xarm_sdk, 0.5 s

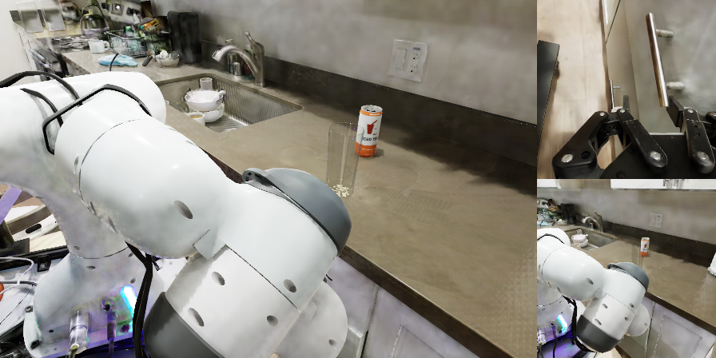R 310 10 -362, 24 60 -76, 95 3 32, 51. Camera 7 -505 438, 43 74 -51, 86 -51 0
arm.set_servo_cartesian([309.7, 9.8, -362.0, 157.4, -34.1, 105.0])
arm.set_gripper_position(491)

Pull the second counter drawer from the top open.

arm.set_servo_cartesian([276.6, 11.7, -363.4, 163.7, -33.6, 98.9])
arm.set_gripper_position(482)
